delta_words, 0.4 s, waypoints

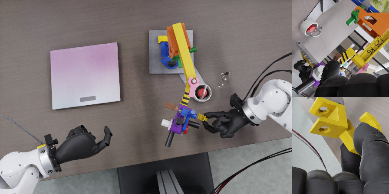R 199 1047 6, -63 71 32, 39 -7 92, 7, tips 18 -133 189, 17 -155 186, -2 -123 118, 10 -123 107, 23 -120 99. L -149 920 -31, 40 84 36, 76 -52 39, 47, tips -33 111 200, -28 169 199, -27 122 117, -12 121 111, 6 120 104. Camera 1167, 0 100 8, 100 0 0

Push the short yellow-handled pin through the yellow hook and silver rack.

R left 33 down 41 near 14 ccw 2 tipleft 1 close 7t500500500i500499500l500500500 L left 28 down 25 near 9 tipnear 5 ccw 7 tipright 3 open 3t500500500i500500500m500500500
